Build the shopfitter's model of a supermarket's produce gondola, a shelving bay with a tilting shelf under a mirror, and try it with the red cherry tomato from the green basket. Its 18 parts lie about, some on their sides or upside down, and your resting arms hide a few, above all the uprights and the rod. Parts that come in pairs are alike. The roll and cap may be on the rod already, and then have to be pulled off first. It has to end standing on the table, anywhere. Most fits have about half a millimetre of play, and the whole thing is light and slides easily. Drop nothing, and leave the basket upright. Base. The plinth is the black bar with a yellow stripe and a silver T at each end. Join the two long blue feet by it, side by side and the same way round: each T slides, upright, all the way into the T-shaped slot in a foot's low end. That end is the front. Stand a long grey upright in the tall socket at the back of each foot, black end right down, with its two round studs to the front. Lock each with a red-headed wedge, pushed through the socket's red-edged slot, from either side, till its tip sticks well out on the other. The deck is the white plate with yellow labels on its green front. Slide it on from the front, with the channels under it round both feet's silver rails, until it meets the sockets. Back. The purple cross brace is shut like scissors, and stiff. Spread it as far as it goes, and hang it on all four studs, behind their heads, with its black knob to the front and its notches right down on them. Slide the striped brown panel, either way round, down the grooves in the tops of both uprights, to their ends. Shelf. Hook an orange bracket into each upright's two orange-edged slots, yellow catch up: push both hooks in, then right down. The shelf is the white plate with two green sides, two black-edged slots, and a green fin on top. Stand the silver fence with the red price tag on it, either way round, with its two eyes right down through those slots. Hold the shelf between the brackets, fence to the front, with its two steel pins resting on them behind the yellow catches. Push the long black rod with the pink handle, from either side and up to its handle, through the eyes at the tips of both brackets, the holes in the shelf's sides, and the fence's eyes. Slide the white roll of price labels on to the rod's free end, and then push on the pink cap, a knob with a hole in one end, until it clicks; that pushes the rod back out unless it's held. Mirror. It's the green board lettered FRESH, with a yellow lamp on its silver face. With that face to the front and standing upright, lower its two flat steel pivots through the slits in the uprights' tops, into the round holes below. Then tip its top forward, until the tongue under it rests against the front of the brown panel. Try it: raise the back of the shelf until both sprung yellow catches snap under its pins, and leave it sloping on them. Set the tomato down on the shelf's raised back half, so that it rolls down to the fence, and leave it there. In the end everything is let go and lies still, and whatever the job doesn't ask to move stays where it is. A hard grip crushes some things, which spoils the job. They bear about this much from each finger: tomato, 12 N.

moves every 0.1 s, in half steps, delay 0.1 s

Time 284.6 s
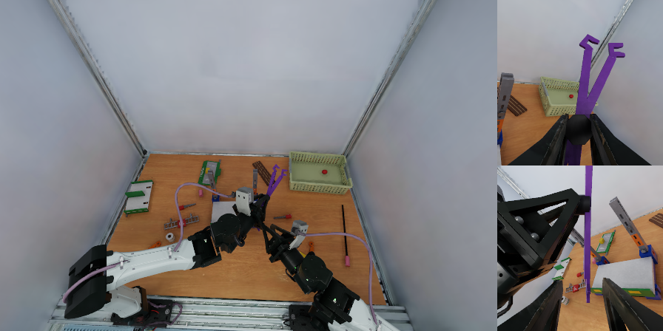C550 R514656319447508584567565536037 L513644338560504580572454448021

L499494498
L499494498
L499494498
L499496498
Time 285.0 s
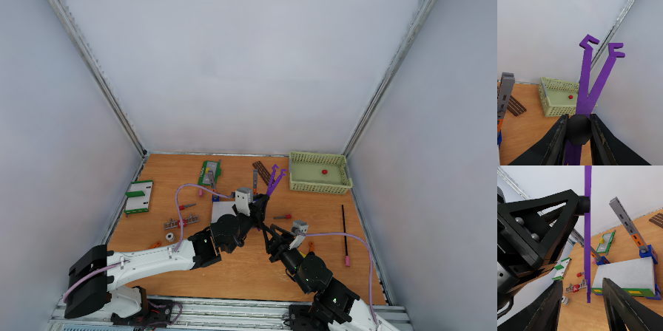C550 R514656319447508584567565536037 L512644338560503580572453449021

L501496497
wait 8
R491502514
R486504525
R481504533
R478500523
R477488517506494506500
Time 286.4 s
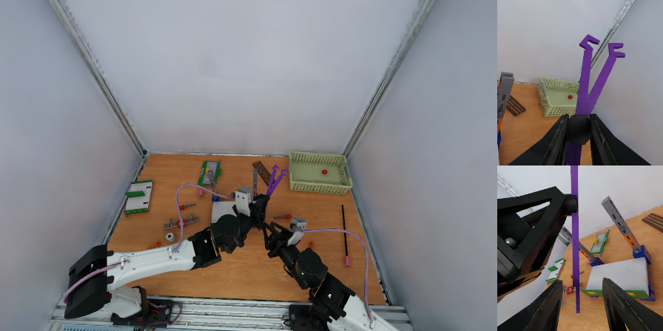C550 R514659323450512586570564532037 L513644338560503580572453448021

R479480511508494507500
R481482515508494507500
R481488515507496505500
R481488515506494503500
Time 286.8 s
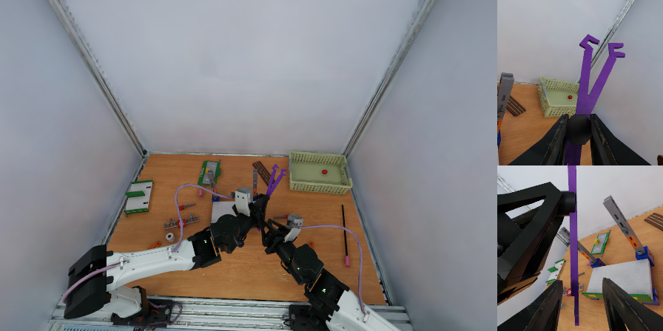C550 R512659325450511586569565532037 L512644338560503580572453448021

R481486515506494503500
R483486511506494503500
R485482506506494503500
R487478500507494505500
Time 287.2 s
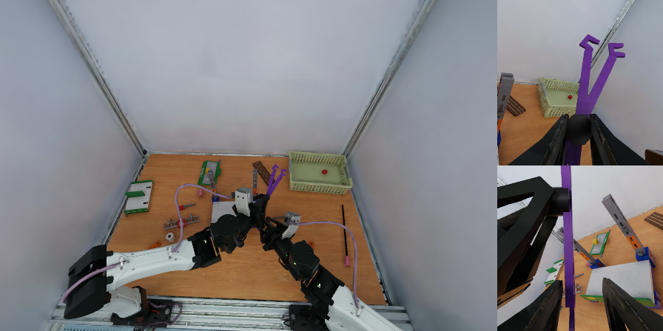C550 R511661328449512585569565532037 L512644338560503580572453448021

R490478498507496505500
R491478500507496505500
R491480500506496503500
R493484499506496503500
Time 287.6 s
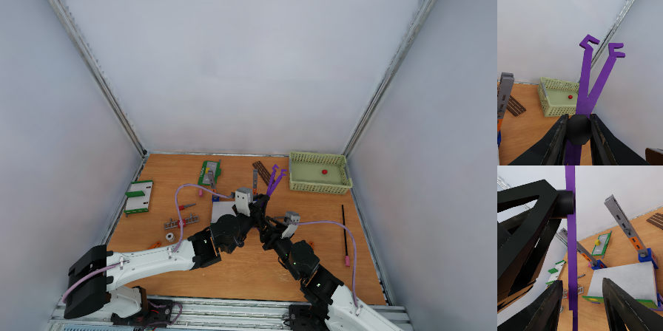C550 R510660328449510585568565533037 L512644338560503580572453448021

R493488499
R496490500
R497494499
hold
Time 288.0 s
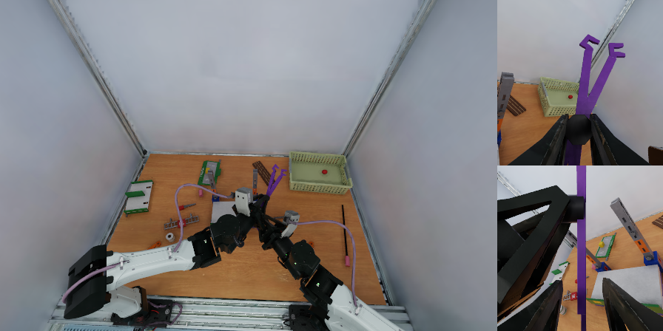C550 R509658328447508585567565536037 L512644338560503580572453448021

hold
hold
R503500501500500500462
R500500500500500500463
